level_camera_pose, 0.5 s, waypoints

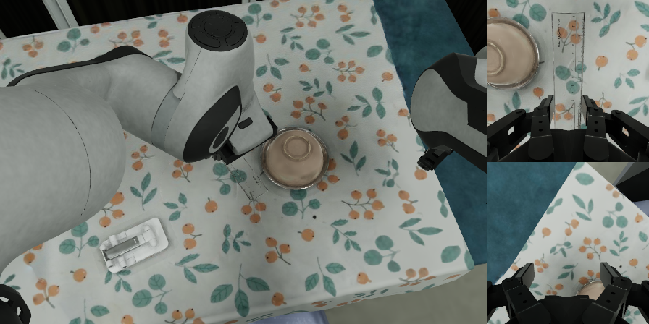R 319 661 322, -1 100 1, -67 0 -74, 80. L -30 740 359, 0 100 3, -83 1 -55, 35. Camera 866, 0 91 41, 100 0 0
R580665331499600501433500426080 L492685340500600503417501445035

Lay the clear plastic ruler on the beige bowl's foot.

R587663327500600500434500425080 L514686345500600500417500444000
